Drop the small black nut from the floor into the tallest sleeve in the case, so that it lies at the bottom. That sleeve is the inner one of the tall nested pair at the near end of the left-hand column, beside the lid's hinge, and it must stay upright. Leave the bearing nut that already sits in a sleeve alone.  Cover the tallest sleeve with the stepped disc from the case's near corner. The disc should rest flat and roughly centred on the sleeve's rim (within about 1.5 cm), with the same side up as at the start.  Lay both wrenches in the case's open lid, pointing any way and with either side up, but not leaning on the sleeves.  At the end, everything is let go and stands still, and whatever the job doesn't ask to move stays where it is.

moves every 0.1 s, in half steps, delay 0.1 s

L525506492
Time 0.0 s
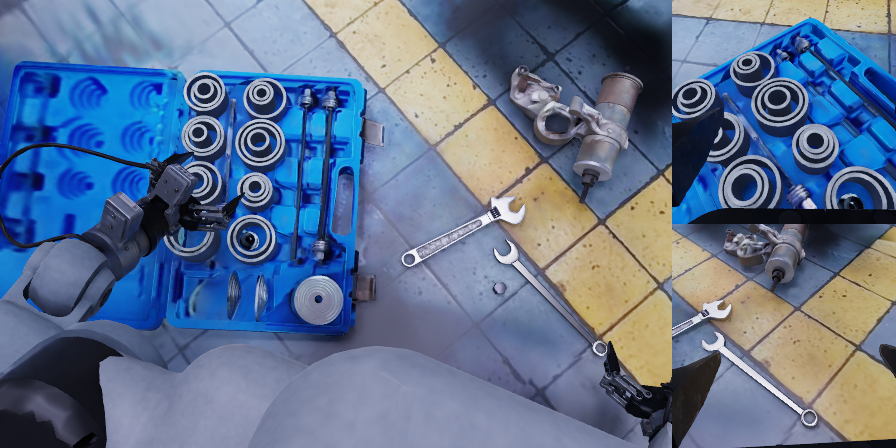C579 R600747259513559580599497487102e572653124 L446745322547560565579505438101e379661198

L548512485
L568512481499502498491
L570510482500504500491
L572510481500504500488
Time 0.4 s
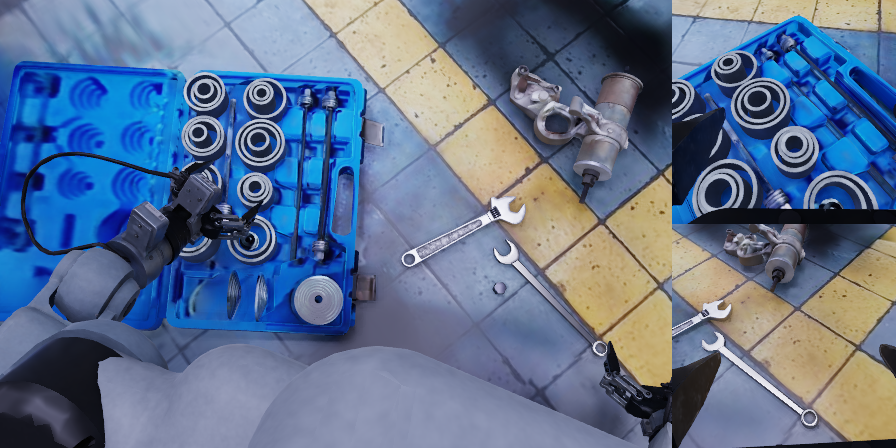C579 R600747259513559580599497487102e572653124 L456748319547560564578506437095e381664198

L571510479499502498493
L571512479499502498491
L572512481500504500493
L572512481500506500490
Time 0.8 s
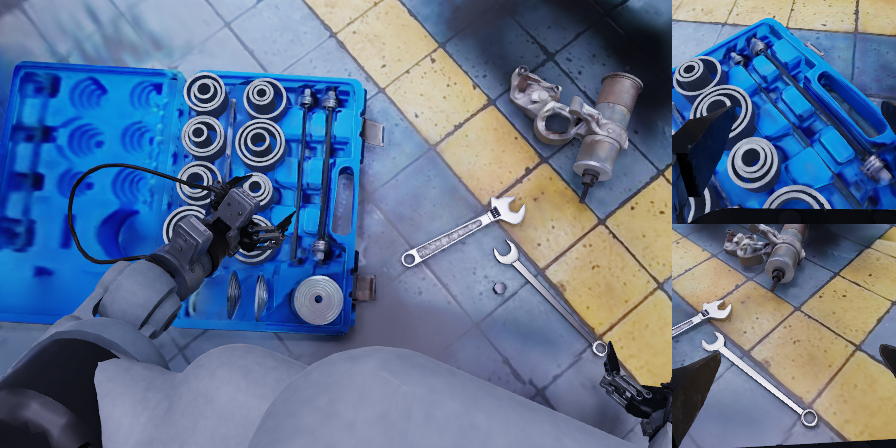C579 R600747259513559580599497487102e572653124 L470752314548561563576506436086e385669198

L570510482500506500493
L568512481500506500491
L570514480498508501493
L570516480496510502491
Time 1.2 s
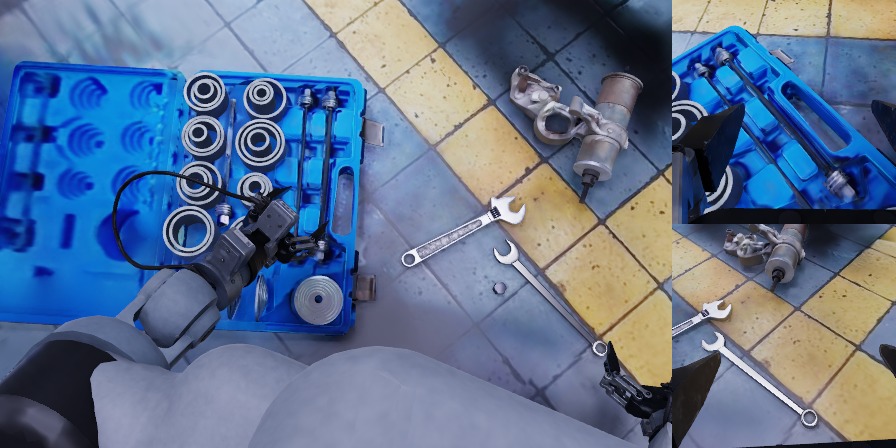C579 R600747259513559580599497487102e572653124 L483754310551562560573506432076e389675200

L568514481499510503493
L568514481499512503491
L569516478497514503493
L568516481497516503491
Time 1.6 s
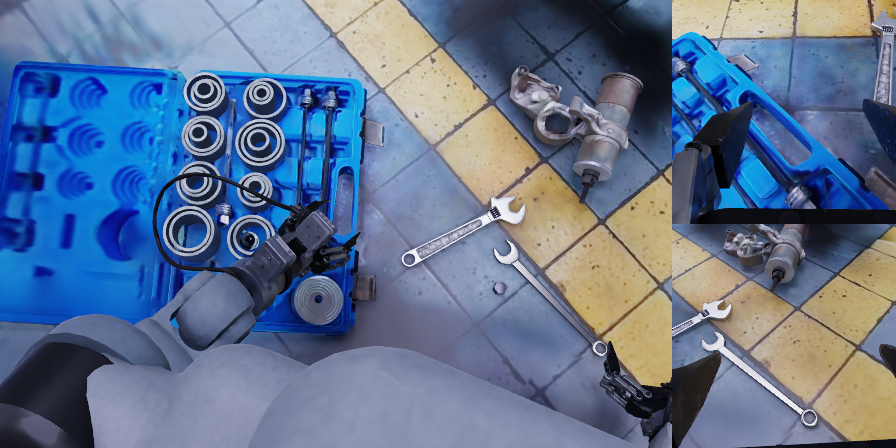C579 R600747259513559580599497487102e572653124 L496757306554564555567507426067e393681205

L570516480497516503493
L568516481496518506491
L570514480496520506493
L568514482498520505491
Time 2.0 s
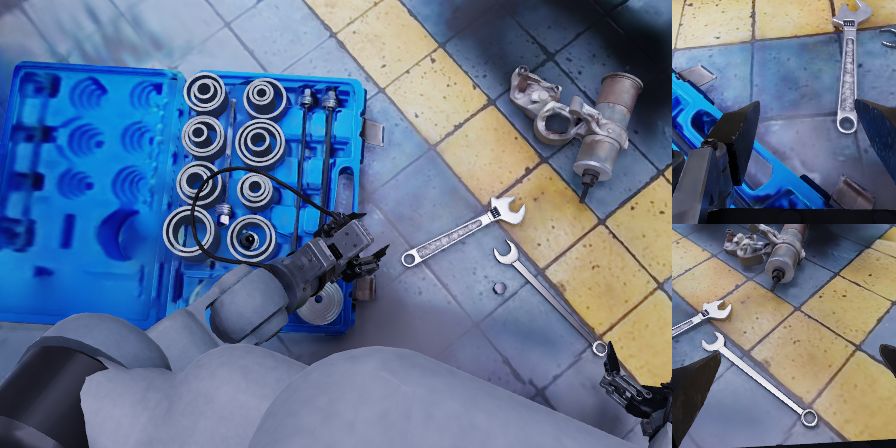C579 R600747259513559580599497487102e572653124 L510761301558568546556508418058e397687212

L568518481497520503493
L567522479495520504492
L565526480496520506495
L564528482498520505495
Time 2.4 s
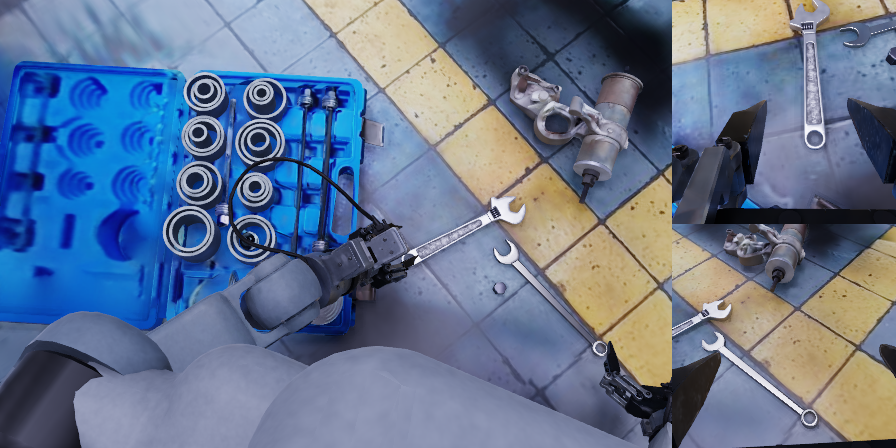C579 R600747259513559580599497487102e572653124 L523765297561571535544507410050e402693221

L564532482498520505500
L560536482497520508500
L560536482497520508500
L558538484496518506500
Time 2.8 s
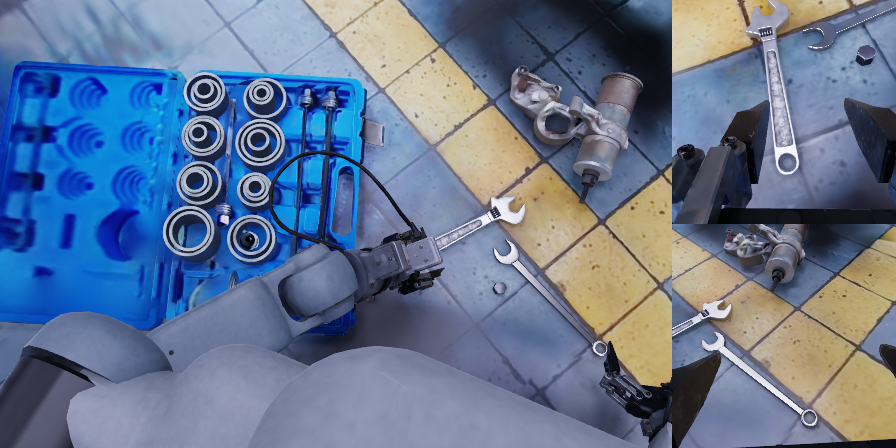C579 R600747259513559580599497487102e572653124 L535772292562575525530507405048e410699231

L556544483496518506500
L554546484496520506500
L552546485496520506500
L553544487499520507500
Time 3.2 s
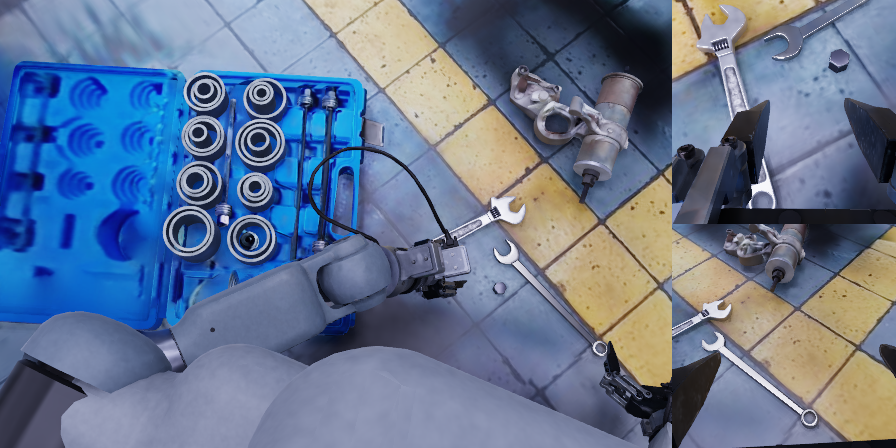C579 R600747259513559580599497487102e572653124 L546780289561578514517505401048e419702240

L550544486499518507500
L531528491497512503500
L526526494497510503500
L527528493498510505500
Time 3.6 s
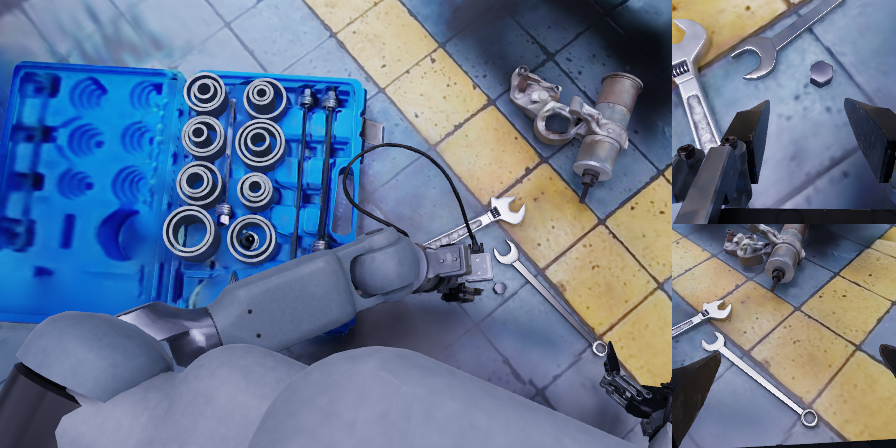C579 R600747259513559580599497487102e572653124 L553787286560580507507503400048e427704248

L532524489500512504500
L521518493499508503500e520498533
L516516496499506503500e515498531
L513514499501506502500
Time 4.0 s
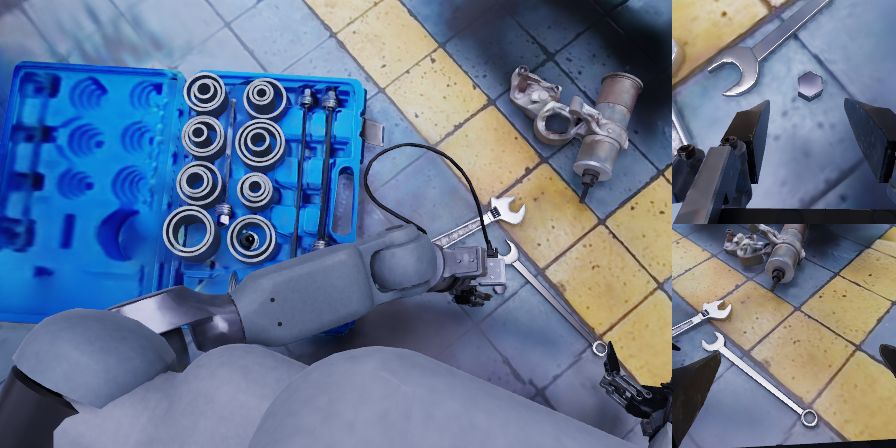C579 R600747259513559580599497487102e572653124 L559790284558581502500502400048e432704252

L514512498501506502500
L513510495
L514510496498504501500
L511512495e513496525
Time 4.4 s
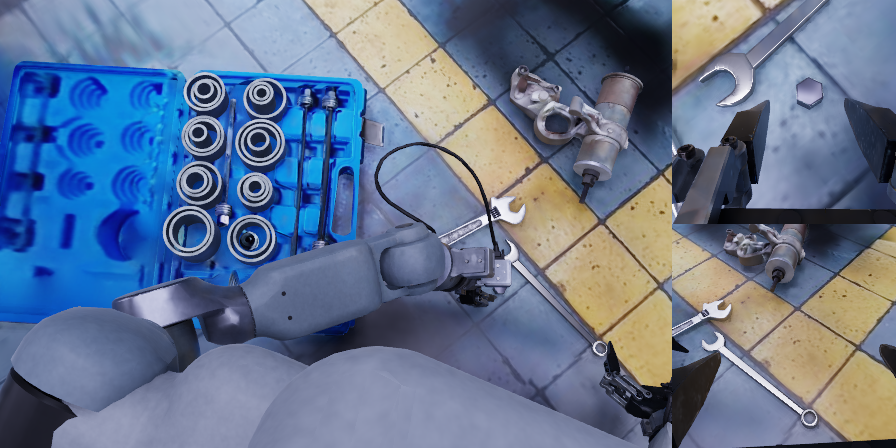C579 R600747259513559580599497487102e572653124 L561793283558582500497502400048e435704256

L513510499501504502500e511496528
L504508500
L501504502
hold
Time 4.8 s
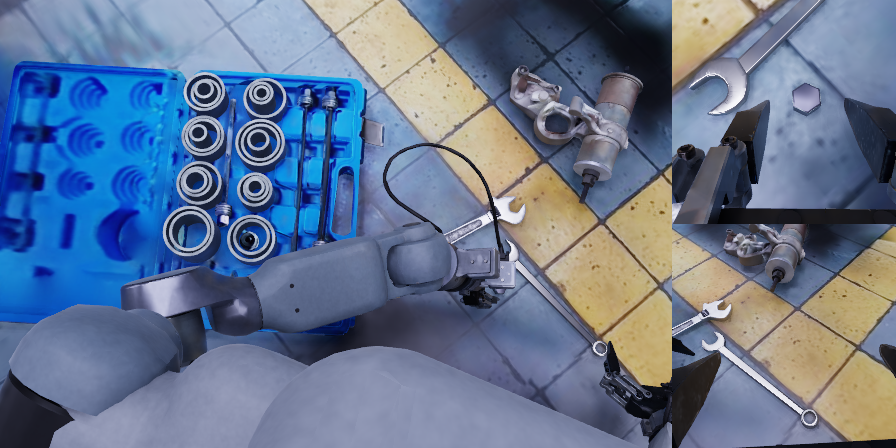C579 R600747259513559580599497487102e572653124 L562794283557582499495502400048e437704258

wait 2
L506510500500500500493
L508520499500500500493
L506522500498500501494
L503516501
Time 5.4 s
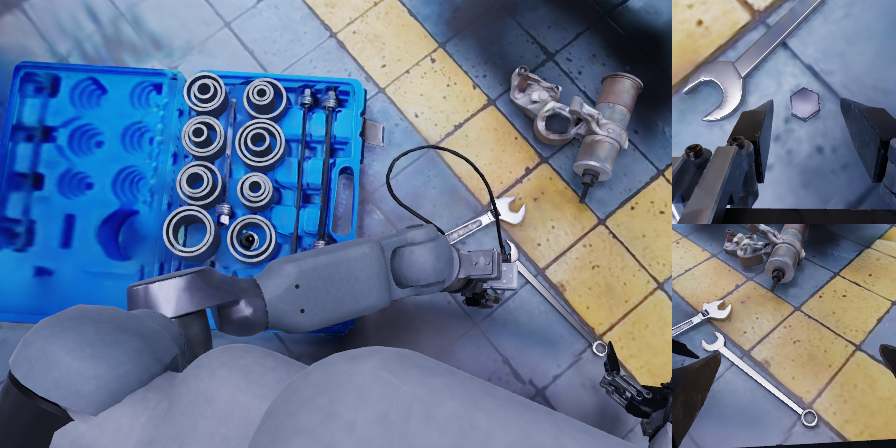C579 R600747259513559580599497487102e572653124 L564797283557582499495502400042e439704259

L503512501500500500495
L504514498500500500495e506496519
L504516498e507494521
L502516504
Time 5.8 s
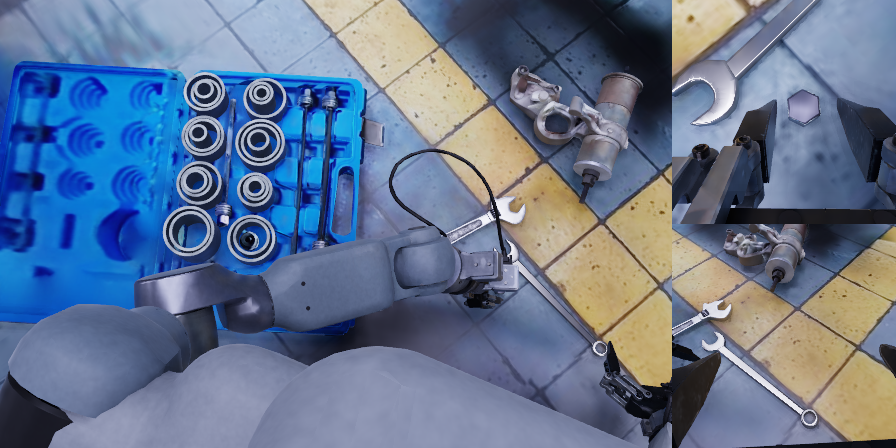C579 R600747259513559580599497487102e572653124 L565799282557582498495502400038e441703260

L501516502
L502508499500500500463
L500502500500500500463
L501500502500500500474
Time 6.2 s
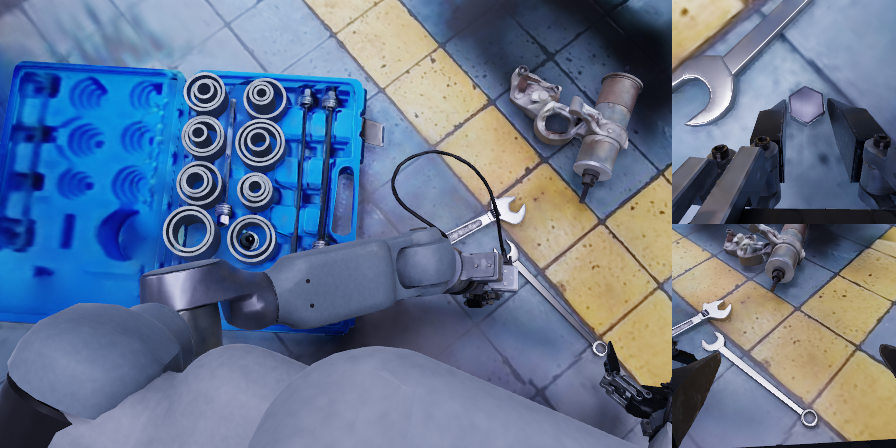C579 R600747259513559580599497487102e572653124 L565801282557582498495502400020e442703261

L501500502500500500481
L500500500500500500481
L500500500500500500481
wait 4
L481472501501500497490
L463446505500500496490
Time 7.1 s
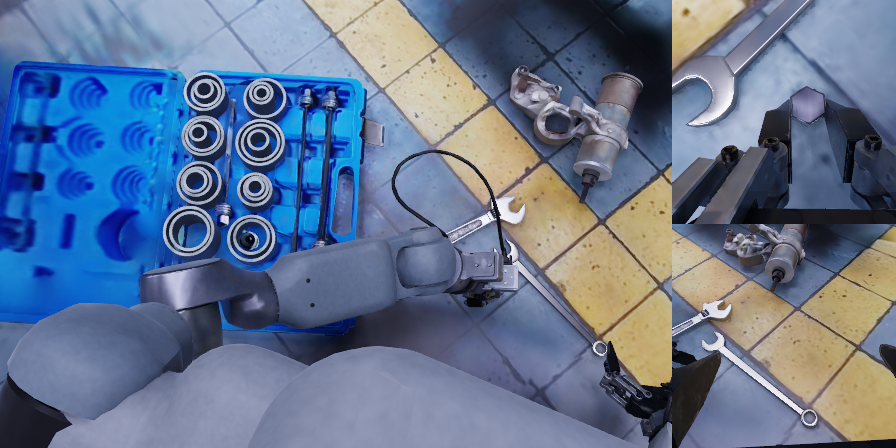C579 R600747259513559580599497487102e572653124 L564799283557582499494503400020e438703261

L445420508501500491490
L442402507502500488490
L438398506502500488490
L443402504502500488490
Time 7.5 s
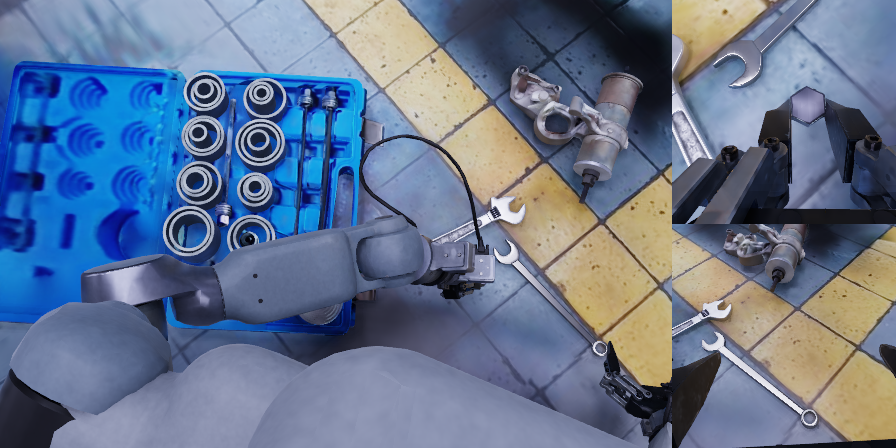C579 R600747259513559580599497487102e572653124 L551783285561579500495504400020e421700262

L444422506502500490490
L446442505503500492490
L441460505501500493490
L437468504501500493490
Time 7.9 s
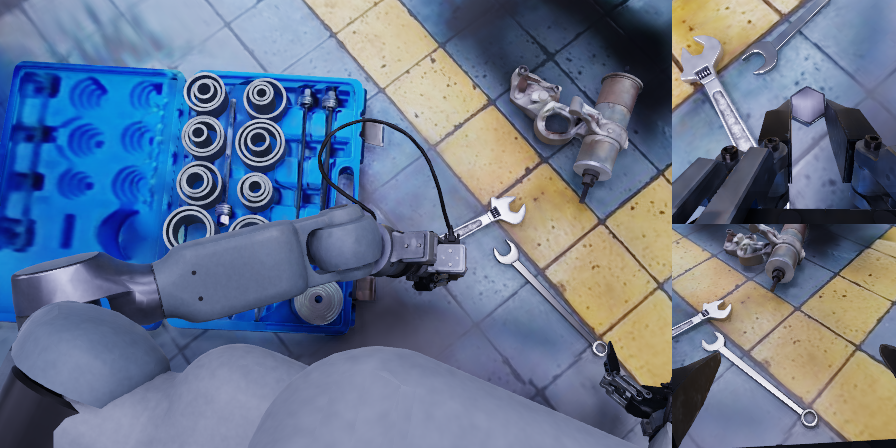C579 R600747259513559580599497487102e572653124 L540771287566575501495506400020e405693261

L430480508502500495490
L430488508502500495490
L428494510500500496490
L428498510500500496490
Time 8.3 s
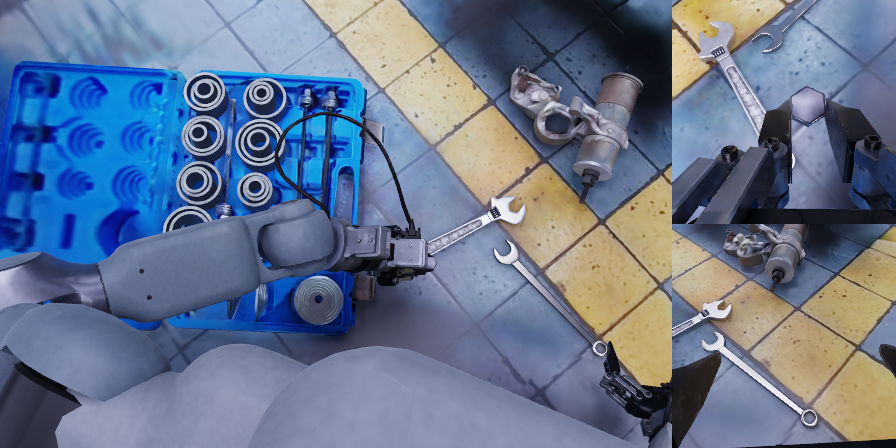C579 R600747259513559580599497487102e572653124 L526768289569572502495508400020e392686259

L428498510502500495490
L427500506
L426502509501498497490
L428500510
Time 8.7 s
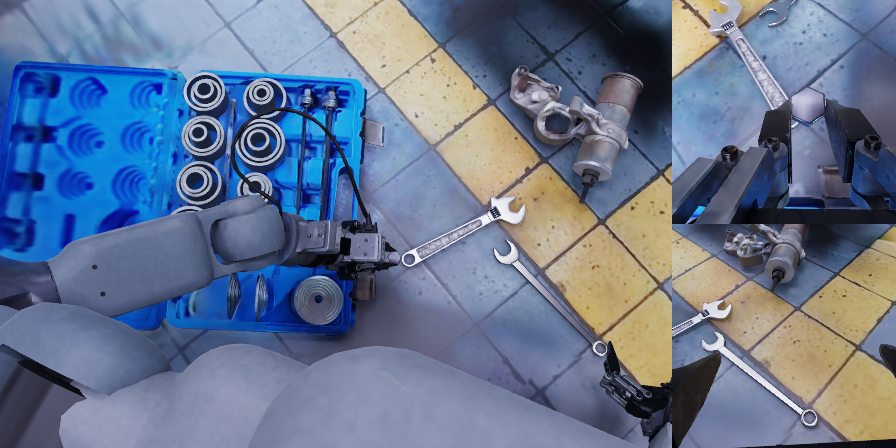C579 R600747259513559580599497487102e572653124 L511768291571570503496509401020e382677258

L426502509
L427502511
L427502511
L425504512500500504490
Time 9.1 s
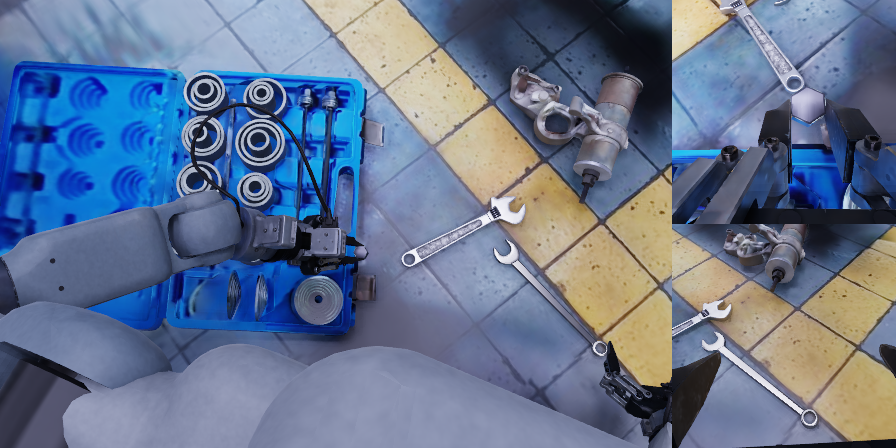C579 R600747259513559580599497487102e572653124 L497767293572569503496509401020e374667258

L423504512500500506490
L425502512500500506490
L424502510499500509490
L426502509498498512490e478456500
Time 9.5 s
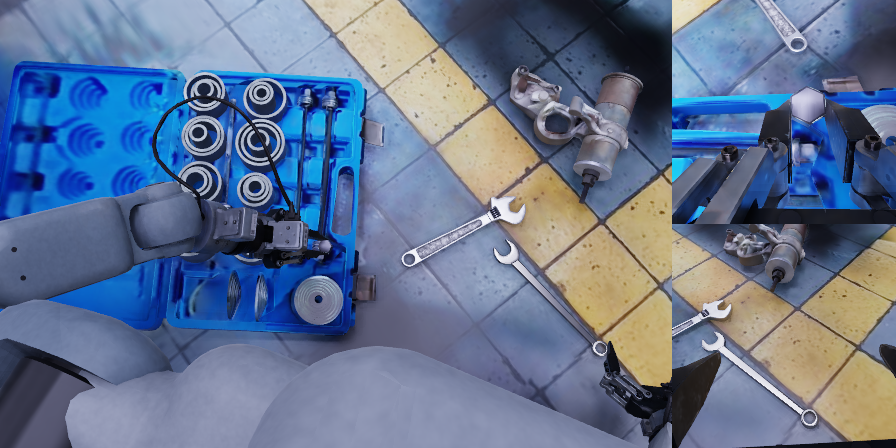C579 R600747259513559580599497487102e572653124 L482768296569573503495509401020e369658259

L427500511498500512490e480456500
L430500508498500512490
L428500510498500512490
L430500508497500514490
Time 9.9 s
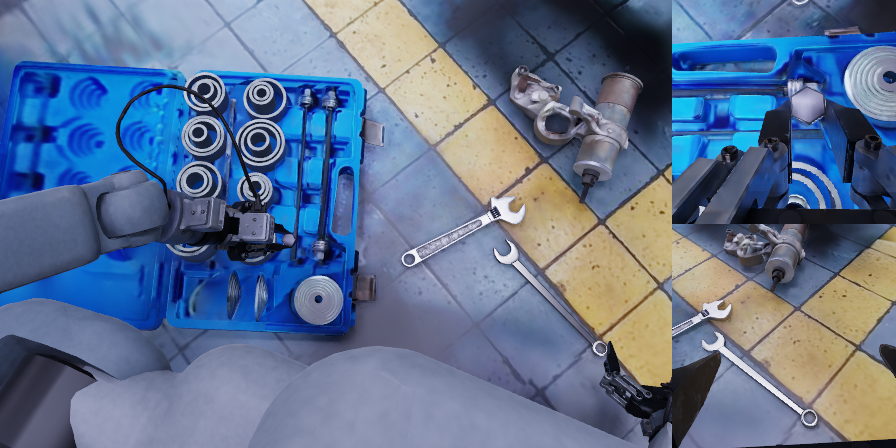C579 R600747259513559580599497487102e572653124 L468768298562578503495507400020e365648261

L428500508497500514490
L428500508497500514490
L428502508497500514490
L426504509497500514490
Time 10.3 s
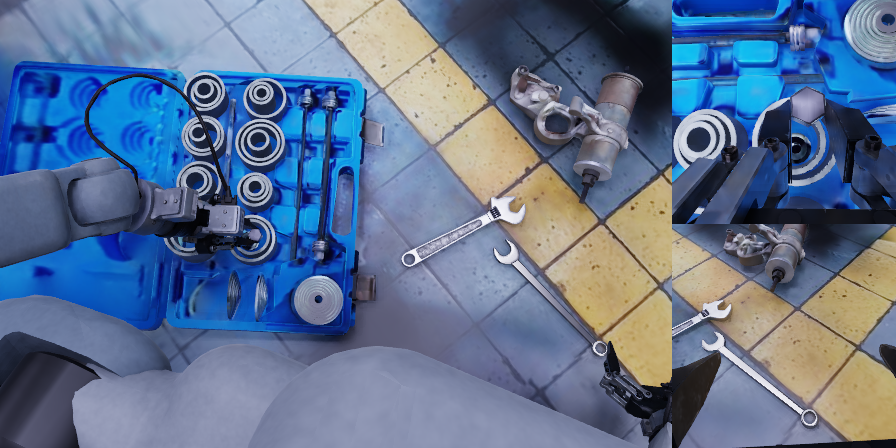C579 R600747259513559580599497487102e572653124 L454768300554584501495505400020e363639264

L426504509497500514490
L426506509497500514490
L426508509497500514490
L428510508497500514490
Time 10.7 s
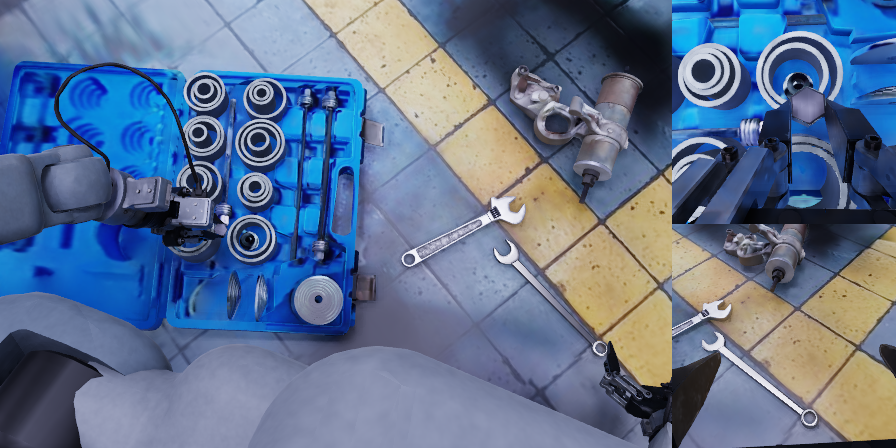C579 R600747259513559580599497487102e572653124 L439770302546589500495503400020e363632267

L455506506499500509490
L465516504499500507490
L466522501499500507490
L465524504499500507490
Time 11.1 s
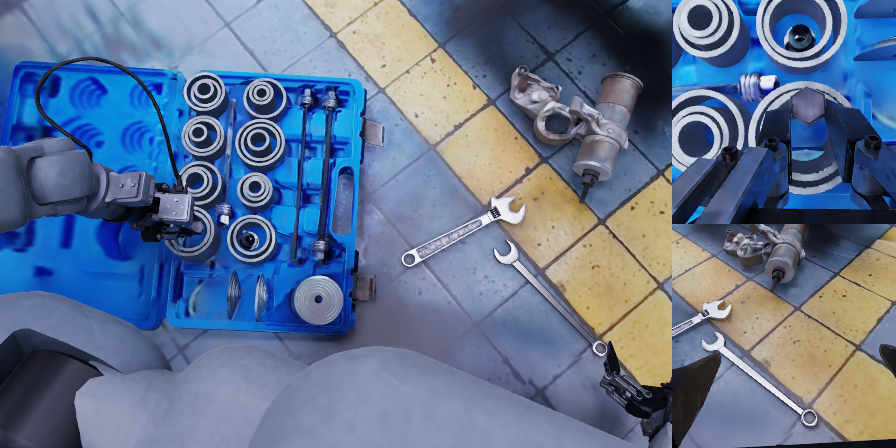C579 R600747259513559580599497487102e572653124 L431773303541591499494502400020e363630268

L478514505
L491516504
L498520501
L499520498
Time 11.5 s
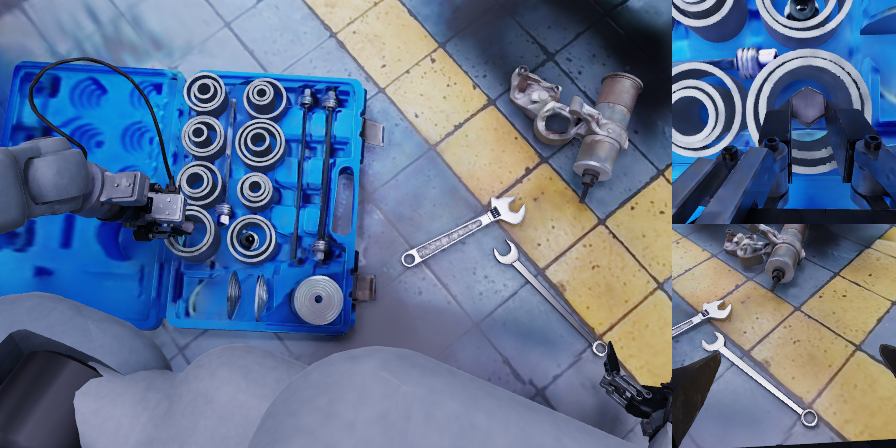C579 R600747259513559580599497487102e572653124 L428776304539592499494501400020e363633266

L498516501
L499514503
L500514500
L498514501
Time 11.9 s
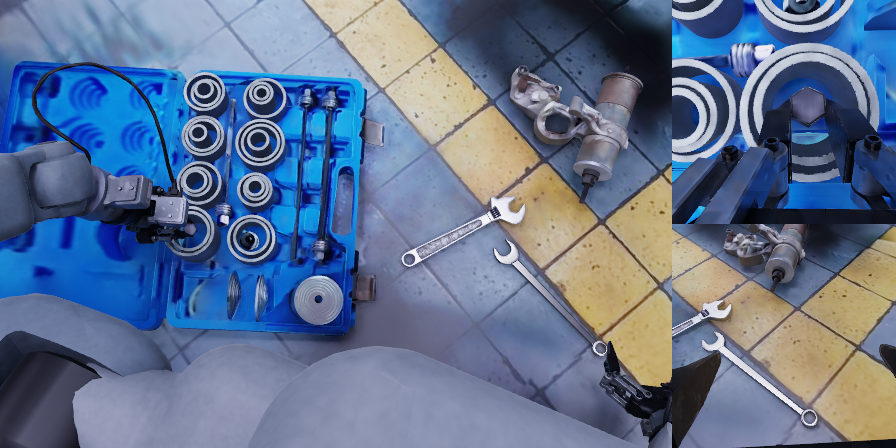C579 R600747259513559580599497487102e572653124 L428779304539592499494501400020e363637265

L498510501
L498504501501500502514
L500500500500500500510
L502500499500500500508e499504492
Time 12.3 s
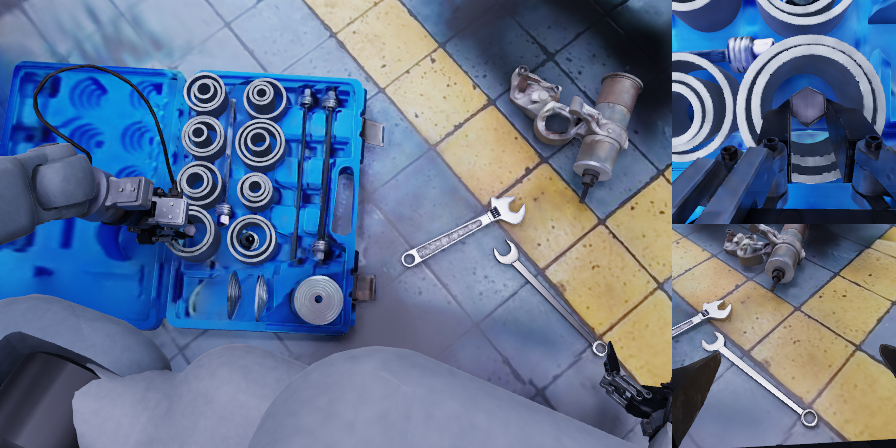C579 R600747259513559580599497487102e572653124 L427781304539592499494501400027e363639264

hold
hold
hold
hold
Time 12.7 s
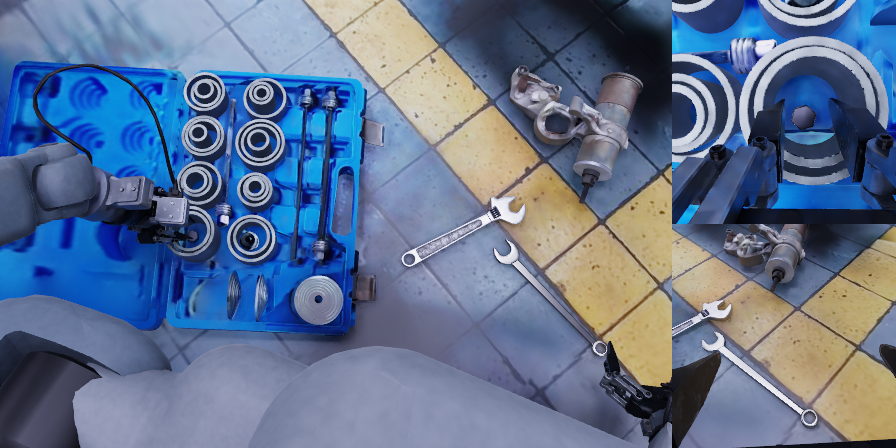C579 R600747259513559580599497487102e572653124 L427781304539592499494502400028e363638264

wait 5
L489470500
L478442500
L503450492500512500512
L541472472500522500512
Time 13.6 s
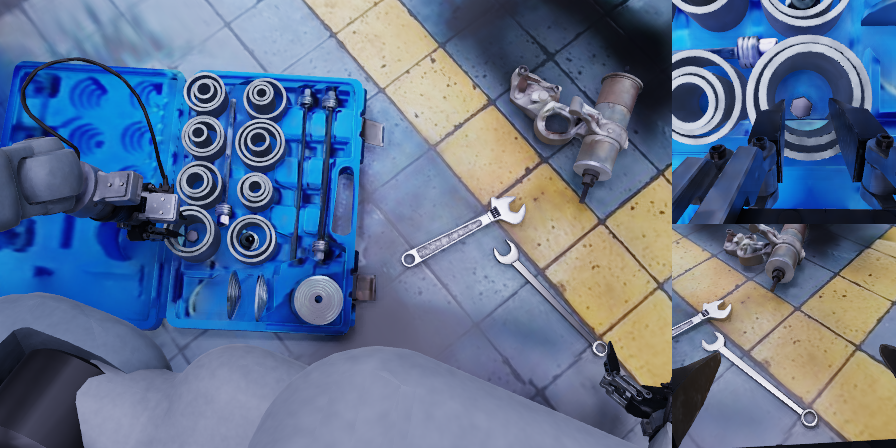C579 R600747259513559580599497487102e572653124 L425773304538592498492501400031e362632267

L565486464499524498519
L570492471500526496513
L571496473500524496519
L567498474499522498513
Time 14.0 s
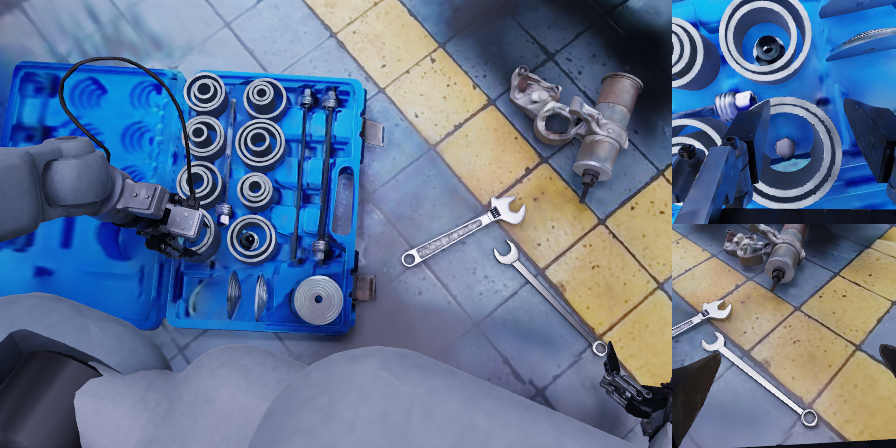C579 R600747259513559580599497487102e572653124 L437772296538592490473501404051e363636266

L572496475499524498519
L572496475500524496513
L572496475500524496519
L569498474501524497513
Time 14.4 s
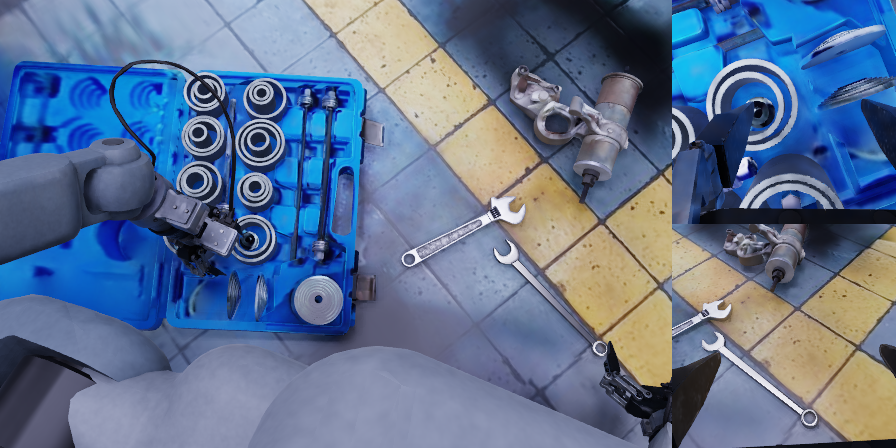C579 R600747259513559580599497487102e572653124 L450772290536592483456500410072e365647264

L572498475501524497518
L569498474498524496512
L569500474498524496515
L568504476501524497510e537564500
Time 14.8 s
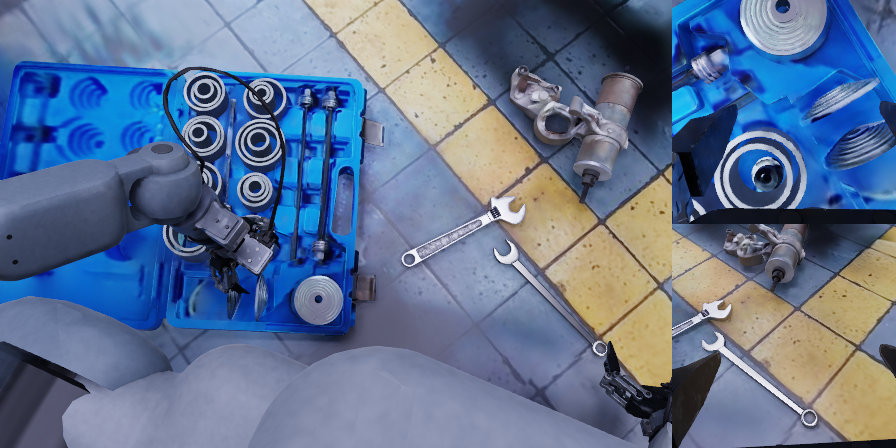C579 R600747259513559580599497487102e572653124 L463773283533591476441500419090e371659264

L569510474501524497511e541566500
L565512473498522496507
L538508487499514498500
L527514493500512500500
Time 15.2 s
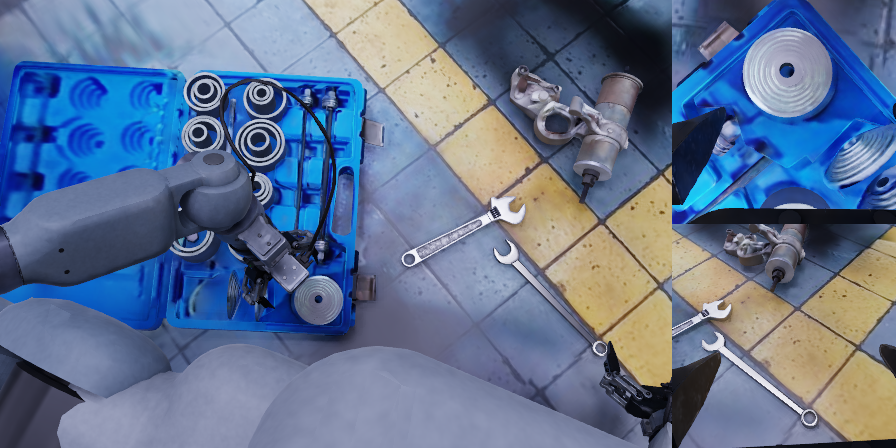C579 R600747259513559580599497487102e572653124 L475774278531591471430502429100e378670265

L528518490500514500500
L533518486499512498500
L521514493500508500500
L512516497
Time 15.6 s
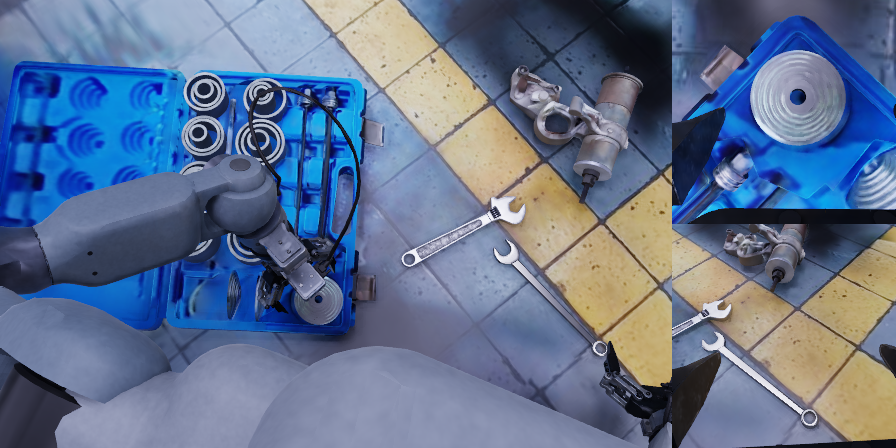C579 R600747259513559580599497487102e572653124 L480777275528591469424502435100e383675266

L506518500500504500500
L502518499
L503516501
L503516503
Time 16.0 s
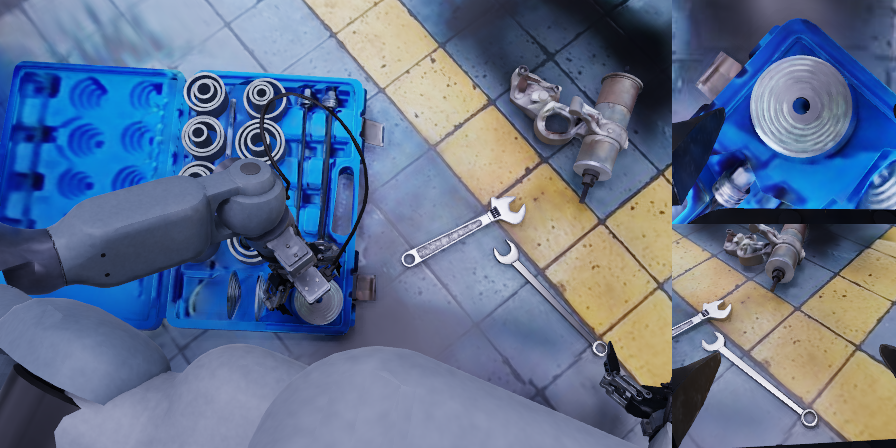C579 R600747259513559580599497487102e572653124 L481780275528591468423501436100e385677266

L503516503500502500500
L503516503
L501510502
L501504502
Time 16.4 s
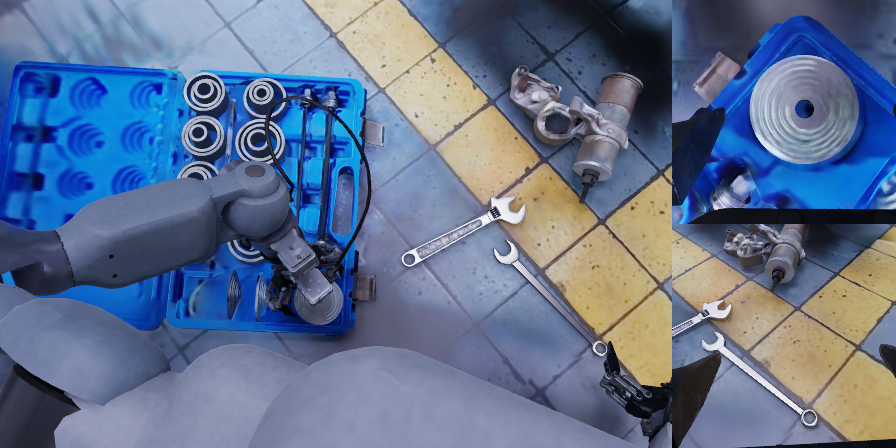C579 R600747259513559580599497487102e572653124 L482783274528591468422501437100e387678266

L500502504
L500502504
L500502504
hold
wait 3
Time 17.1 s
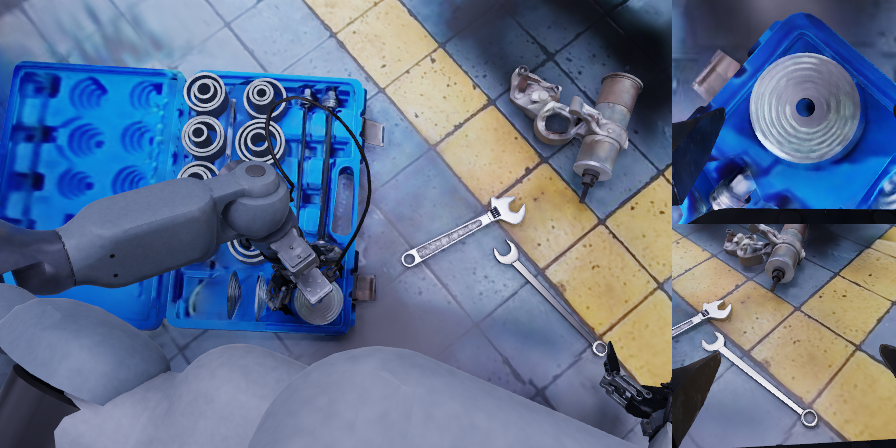C579 R600747259513559580599497487102e572653124 L482783275528591468422501437100e387679266

hold
L500516500
L501528497
L498530496
L497518499
L498516501
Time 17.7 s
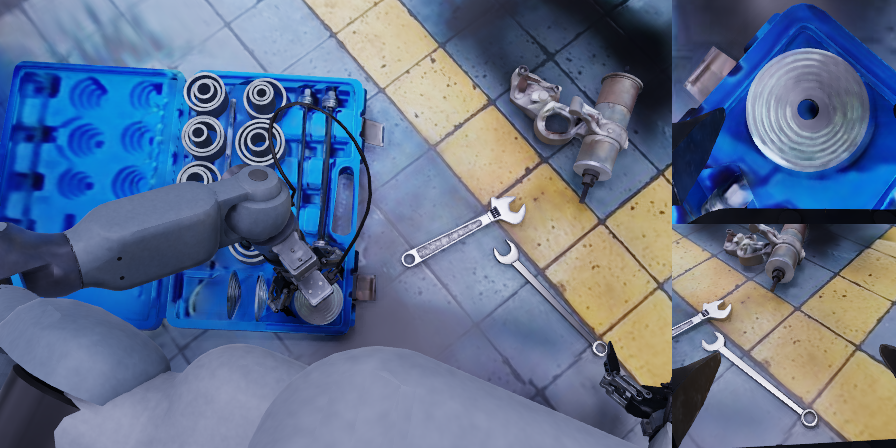C579 R600747259513559580599497487102e572653124 L482788274528591468422501437100e389681266

L501516502
L499516498
L498514501
L500514500
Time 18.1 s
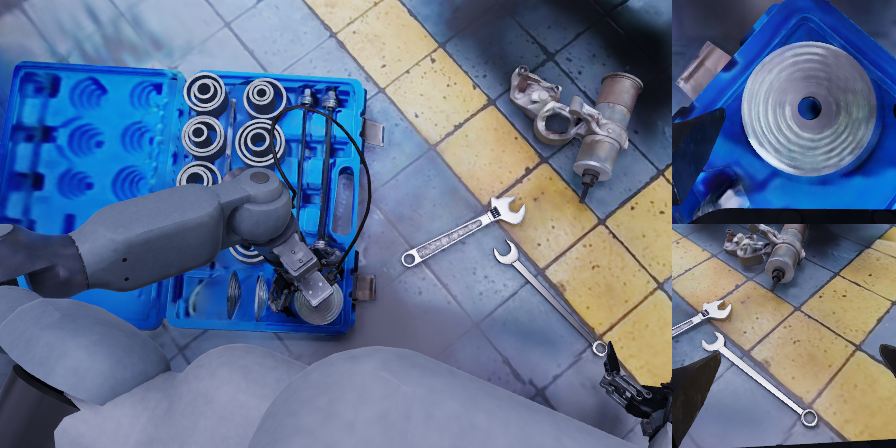C579 R600747259513559580599497487102e572653124 L482791275528591468422501437100e390682265

L500514500
L499508498502500499460
L498504501503500501460
L497502497501500502460
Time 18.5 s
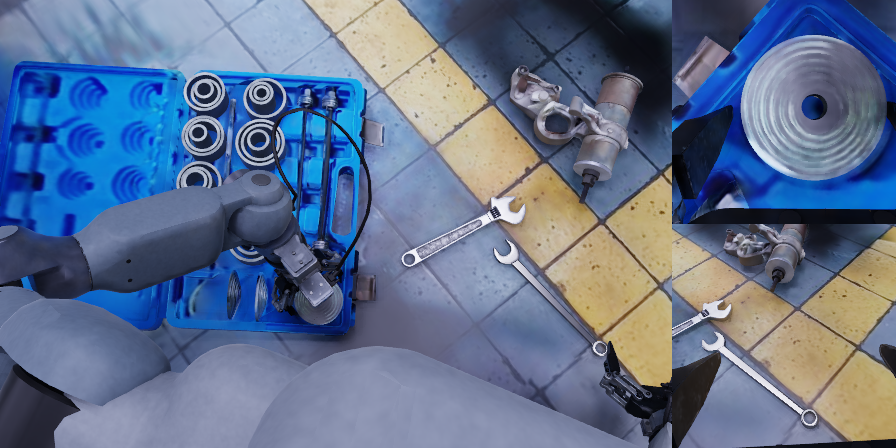C579 R600747259513559580599497487102e572653124 L482792275528591469422502437086e390682265

L499496498500500500460
L501494497498500501460
L501496497498500501460
L502496499
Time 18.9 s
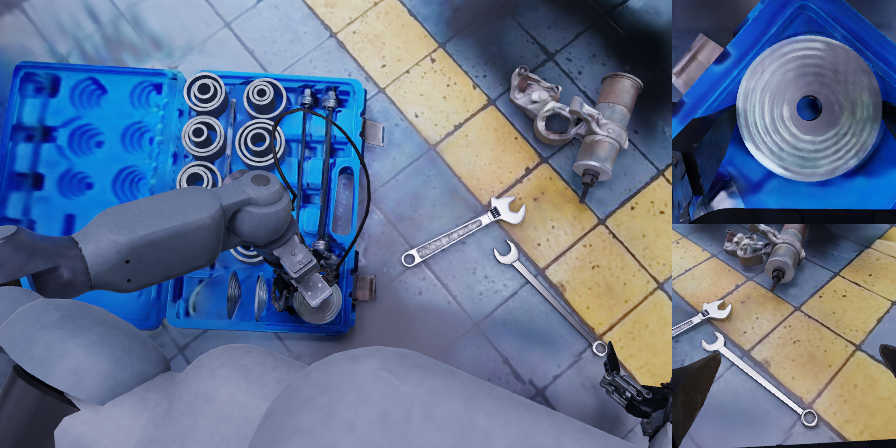C579 R600747259513559580599497487102e572653124 L481792275527591469422501437086e390682265

L504496498
L504496498
L504496498
L504496498
L504496498
L504498498
L502498499
hold
L497468503
L492438506
L482412514
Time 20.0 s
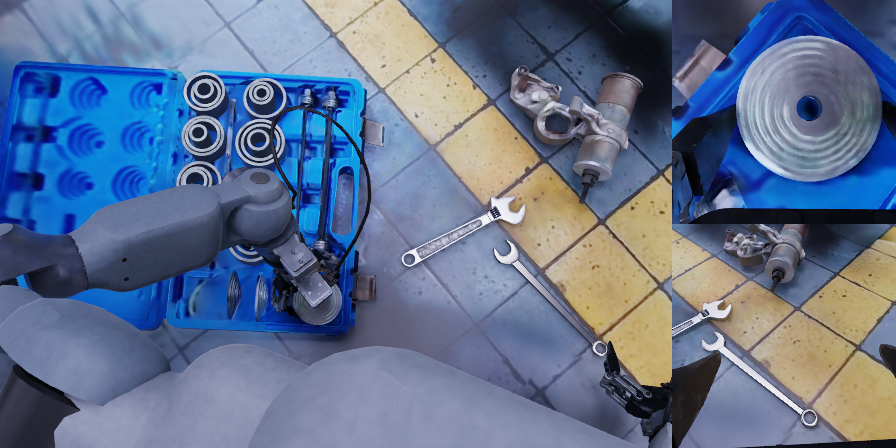C579 R600747259513559580599497487102e572653124 L481786275527591468423501437086e387679266

L475402513
L463428520
L452458526
L440484527
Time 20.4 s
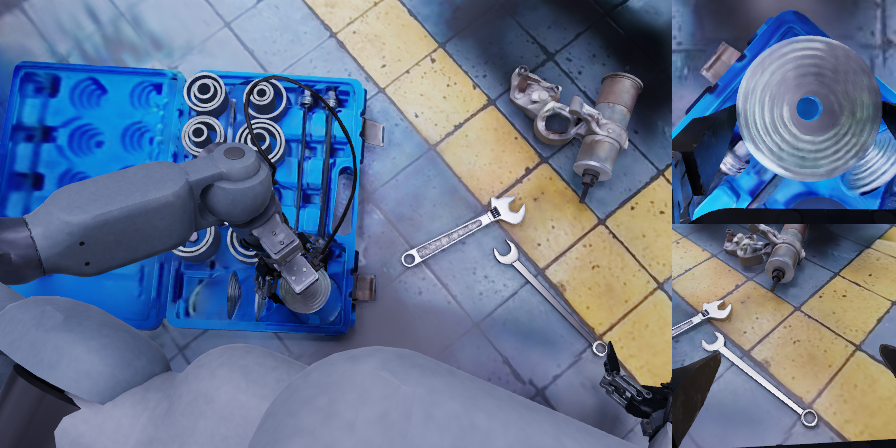C579 R600747259513559580599497487102e572653124 L474772279527591468422501437086e379669268

L438496532
L436502533
L432504535
L431504533
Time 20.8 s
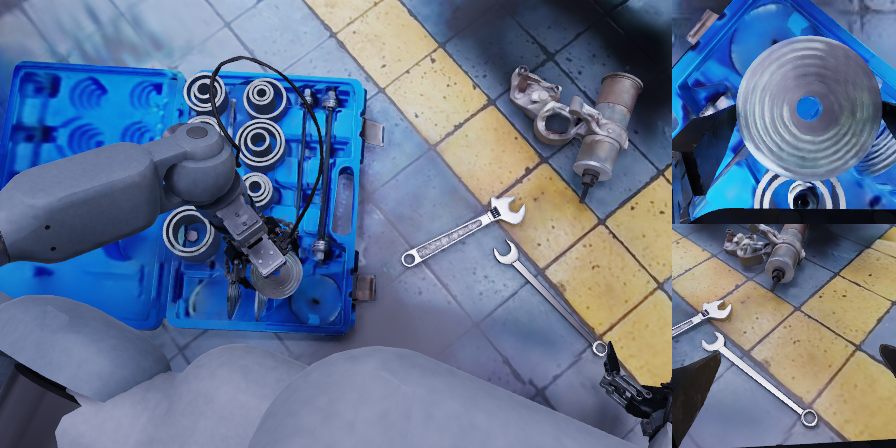C579 R600747259513559580599497487102e572653124 L462771285527591468422501438086e374661269

L431504533
L432504535
L432502535
L432502535
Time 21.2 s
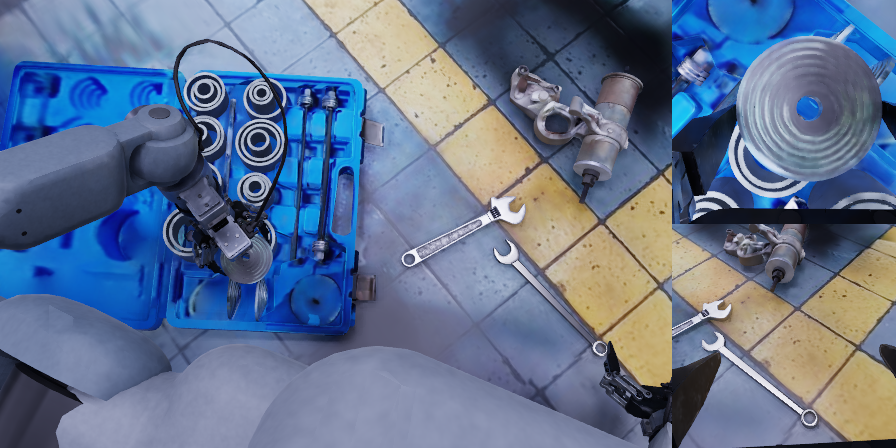C579 R600747259513559580599497487102e572653124 L450771291528591468422502438086e371655269

L430504535
L430504535
L432502535
L455502523e494492492
